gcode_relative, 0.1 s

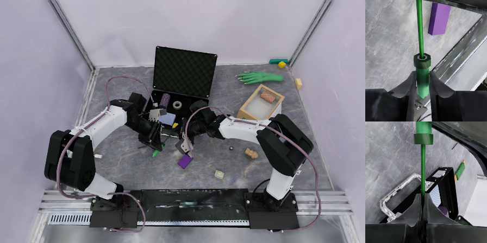R 269 81 90, -12 86 -50, 38 51 77, 4. L 201 138 97, -12 -61 -78, -40 -69 60, 16. Camera -112 15 859, 49 3 -87, 1 -100 -3

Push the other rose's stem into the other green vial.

T1 G91 G1 X-1.7 Y0.4 Z0.2 A0.0 B0.0 C0.0 S0.0
T2 G91 G1 X-0.2 Y-0.4 Z0.5 A0.0 B0.0 C0.0 S0.0
